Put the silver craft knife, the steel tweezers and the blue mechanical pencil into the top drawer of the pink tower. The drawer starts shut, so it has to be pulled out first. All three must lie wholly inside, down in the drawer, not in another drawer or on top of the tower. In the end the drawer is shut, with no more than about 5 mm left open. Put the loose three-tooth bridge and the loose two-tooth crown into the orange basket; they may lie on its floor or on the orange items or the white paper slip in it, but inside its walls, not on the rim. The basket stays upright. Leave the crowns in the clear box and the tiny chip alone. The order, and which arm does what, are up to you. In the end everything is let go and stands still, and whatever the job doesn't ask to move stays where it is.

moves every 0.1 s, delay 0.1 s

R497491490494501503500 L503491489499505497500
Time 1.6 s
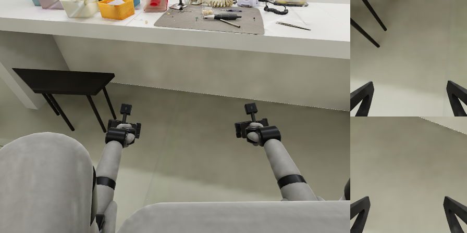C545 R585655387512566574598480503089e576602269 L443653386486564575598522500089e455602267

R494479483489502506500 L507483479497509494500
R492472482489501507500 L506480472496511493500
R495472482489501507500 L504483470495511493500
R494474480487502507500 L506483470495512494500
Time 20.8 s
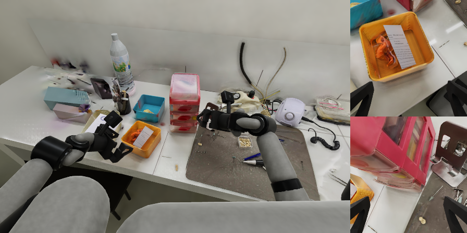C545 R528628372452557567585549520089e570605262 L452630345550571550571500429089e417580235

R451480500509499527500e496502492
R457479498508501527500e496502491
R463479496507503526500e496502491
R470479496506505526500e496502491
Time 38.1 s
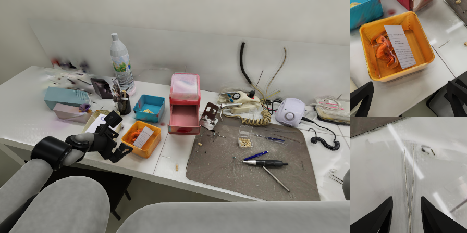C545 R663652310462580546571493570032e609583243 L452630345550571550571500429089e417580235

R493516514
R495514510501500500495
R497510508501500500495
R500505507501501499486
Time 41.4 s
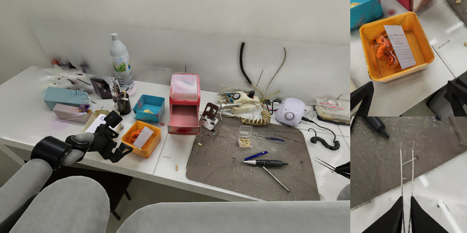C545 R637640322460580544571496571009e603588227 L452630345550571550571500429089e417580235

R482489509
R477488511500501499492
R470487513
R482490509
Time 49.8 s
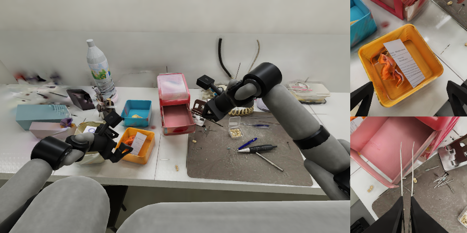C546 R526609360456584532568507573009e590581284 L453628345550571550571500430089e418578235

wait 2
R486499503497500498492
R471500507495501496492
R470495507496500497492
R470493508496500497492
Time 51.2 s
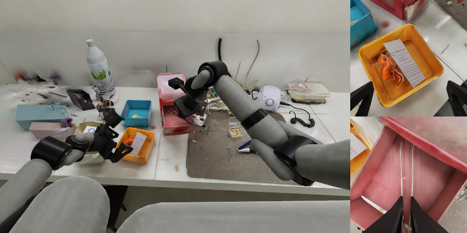C546 R504617370468591526578509562009e565578298 L453628345550571550571500430089e419578235

R492509513502505502492
R494511509503503502492
R498509503501501501516e495506495
R499505498499500501516e495505496
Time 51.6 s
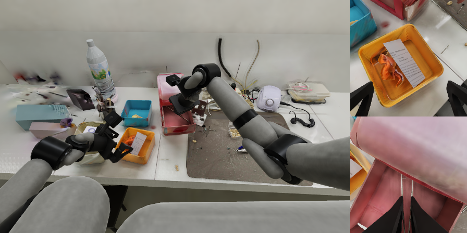C546 R501620376469589533582507557010e560578298 L453628345550571550571500430089e419578235

R498500498499500501513
R498496500
R498495501
R499496501
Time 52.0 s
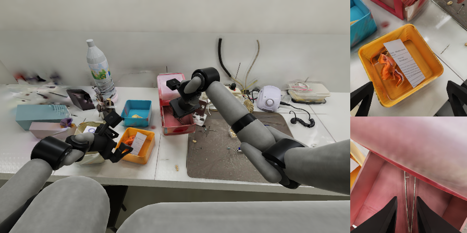C546 R501623375469590532582508557023e560580297 L453628345550571550571500430089e419578235

R500497501
R502486498
R503474496
R505473495502496502500
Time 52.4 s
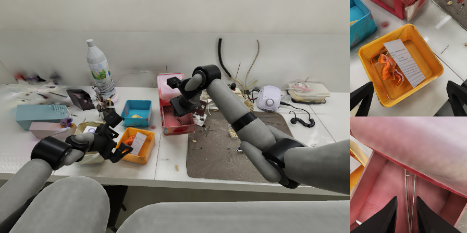C546 R502619375469590531582509557023e561580297 L453628345550571550571500430089e419578235

R506481491504491503500
R513491489504489502507
R514496490504490502507e536492495
R513497492503492501500
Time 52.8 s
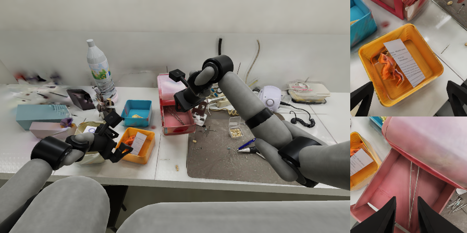C546 R504611371460586532574510567027e569578297 L453628345550571550571500430089e419578235

R508499496502495500500
R505499496502496500500
R503498495502495501500
R504497494502495502500e523484499
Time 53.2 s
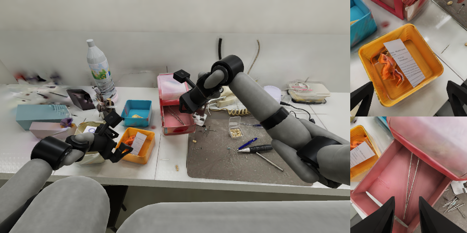C546 R507609370457585531569508572028e577575296 L453628345550571550571500430089e419578235

R506498495502495501500e524482499
R510498497503496500500
R507498497503495501500
R503500497501497500500
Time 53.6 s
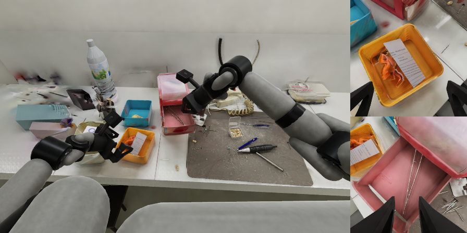C546 R509608368452582530563508577028e585571295 L453628345550571550571500430089e419578235

R502501499
hold
hold
R515504499501493498500
R530506499502487496500
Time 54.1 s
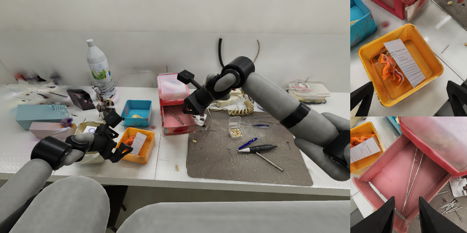C546 R510608367450582529560508580028e588568294 L453628345550571550571500430089e419578235

R534505502502490495500
R534504503503490495500
R531508499502486495500
R531509500501490495500
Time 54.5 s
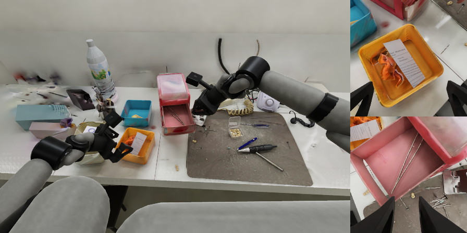C546 R520610366449583522545503589028e598557292 L453628345550571550571500430089e418578235

R533509503502491496500
R532512499502487496500
R531513498501490495500
R533514499501490495500
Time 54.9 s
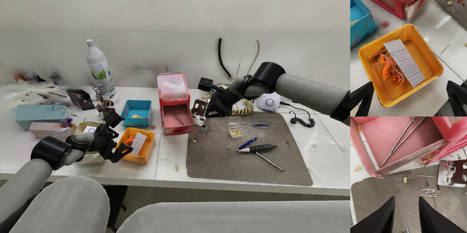C546 R532613367451585517530499595028e603550289 L453628345550571550571500430089e418578235

R530516498501487496500
R530518497501489496500
R533519498501490496500
R532520497501487496500
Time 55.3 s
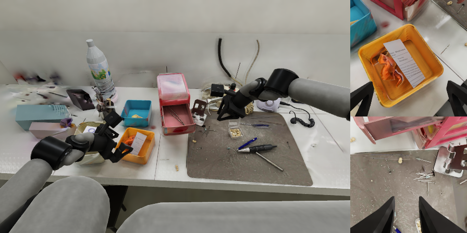C546 R543618367452587512514494599028e606547286 L453628345550571550571500430089e418578235

R531520496500489496500
R532520496500489496500
R531519497501487496500
R530517498501489496500
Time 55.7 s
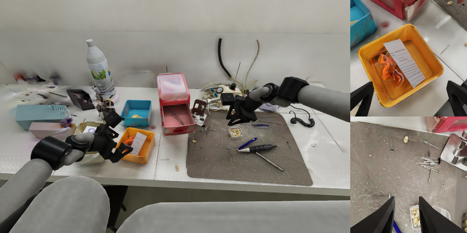C546 R554625367455589506496492600028e608547285 L453628345550571550571500430089e418578235

R529518497500489496500
R531519497501487496500
R529518498501489496500e498513500
R527518496500489496500e496514501
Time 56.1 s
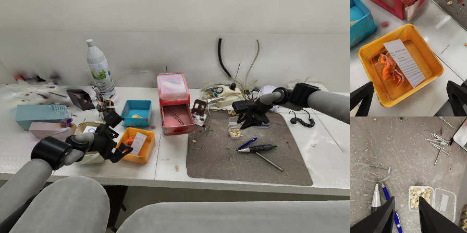C546 R567632367460592501479490597028e607550285 L453628345550571550571500430089e418578235

R526519496500488497500
R525519496500489497500
R515512496500494498500
R509509497500494499500
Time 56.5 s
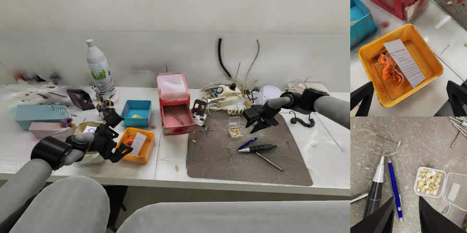C546 R578638366464593497465490593028e605555287 L453628345550571550571500430089e418578235

R512508498500493498500
R514509498500495498500
R511508497500495498500
R508506497500496499500
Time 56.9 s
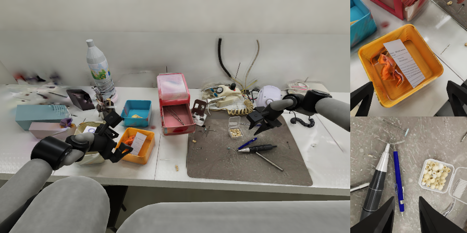C546 R582641367466594496458489590028e603557289 L453628345550571550571500430089e418578235

R506506497499497499500
R507505497499497499500
R507505497499496499500
R507505497500496499500
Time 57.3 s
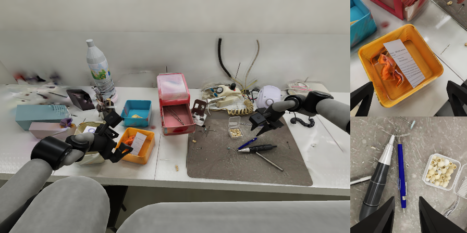C546 R584642367468594494454489588028e601558290 L453628345550571550571500430089e418578235

R505504497
R502502498
R501501498
R501501498
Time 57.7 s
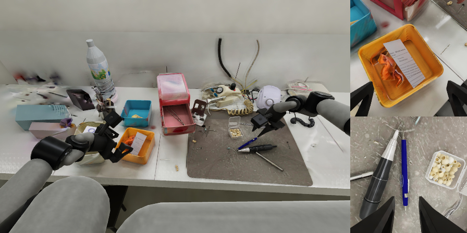C546 R586643366468595494451489587028e599559291 L453628345550571550571500430089e418578235

R501501498
R501501498
R501501498
hold
hold
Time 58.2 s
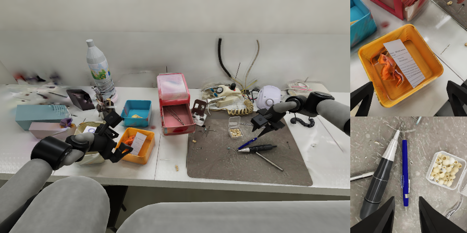C546 R586643366468595494451490587028e599559291 L453628345550571550571500430089e418578235

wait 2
R494512497500500500493
R486525495500499500493
R486521495
R488516498
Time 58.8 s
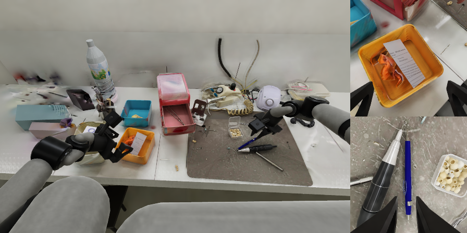C546 R584650364469595493450491586022e598561291 L453628345550571550571500430089e418578235

R493515501
R494513502
R491510502
R494508501500500501492
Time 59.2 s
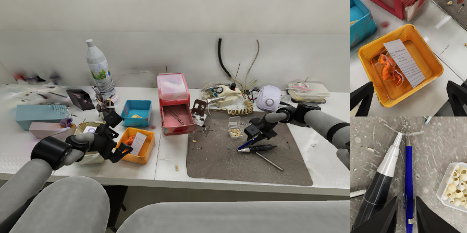C546 R582656364469595493450491586022e594565293 L453628345550571550571500430089e418578235

R496504502500501501492
R496501502501500501489
R497499502501500500491
R499495501501500500493
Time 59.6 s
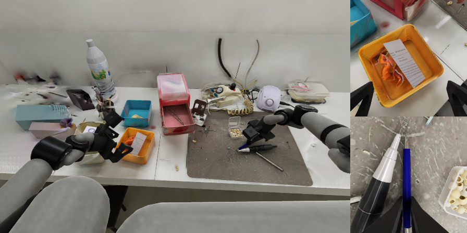C546 R581658364469595492450491586009e592566294 L453628345550571550571500430089e418578235

R499492501500500500494
R496479505501501501495
R492470506
R492463508
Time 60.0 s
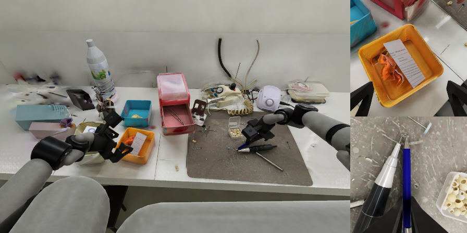C546 R579655363468594492450490586009e595564292 L453628345550571550571500430089e418578235

R496462509
R499478504
R500492501e503500497
Re501503498
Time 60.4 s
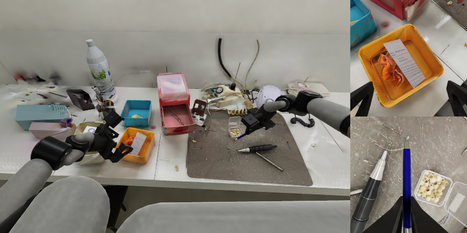C546 R577643367468595494450489586009e600558290 L453628345550571550571500430089e418578235

R499501497
hold
hold
hold
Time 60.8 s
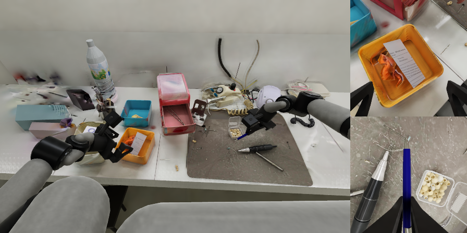C546 R577643366468595494451489586009e601559289 L453628345550571550571500430089e418578235

hold
hold
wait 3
R488485500499507499492
R476470500498515498492
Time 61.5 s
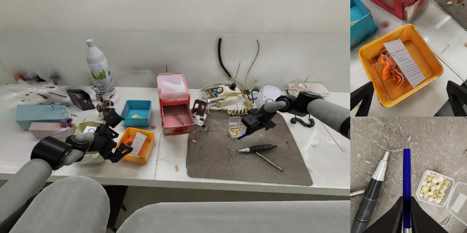C546 R576643366469595493453491588009e602558289 L453628345550571550571500430089e418578235

R471461501498517498492
R475457505499518498492
R476459504500518497492
R473462503499517498492
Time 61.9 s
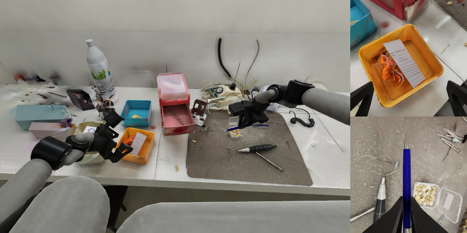C546 R565629365471596496476496597009e607550286 L453628345550571550571500430089e418578235

R470462504500517499492
R470461505500517498492
R466469504500516498492
R463477504499516498492e484504516
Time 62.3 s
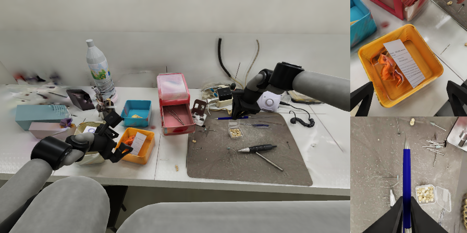C546 R554615365475597501502500600009e606544287 L453628345550571550571500430089e418578235

R473487502500509500492e488506512
R471493501499509500492
R471495504498514498492
R472496503500509499492
